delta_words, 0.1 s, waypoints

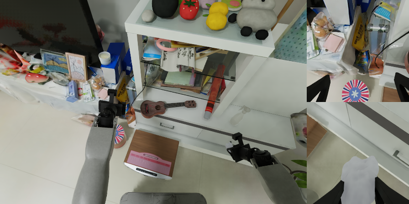R 445 875 234, -17 87 46, 94 0 33, 36. L -215 714 440, -7 61 79, 99 15 -3, 89. Base. Camera 1290, 0 85 53, 100 0 0

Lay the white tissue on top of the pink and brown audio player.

R left 50 down 19 near 6 ccw 1 close 10 L right 0 B500500500
